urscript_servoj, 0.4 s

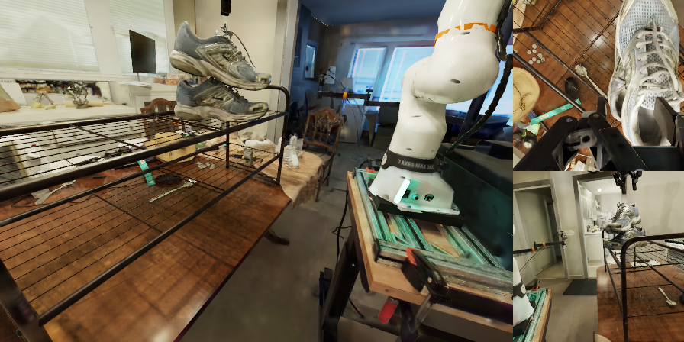R joints 4 -5 7 -97 -5 96 -20, 541 81 590, 7 -8 -99, -49 86 -10, 52. Camera 257 665 437, 26 -87 -41, -95 -31 7
servoj([0.0670, -0.0940, 0.1149, -1.7008, -0.0798, 1.6819, -0.3458])
rq_move(106)

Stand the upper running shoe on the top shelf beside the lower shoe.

servoj([0.0818, -0.0420, 0.1273, -1.6313, -0.0603, 1.6921, -0.3879])
rq_move(108)
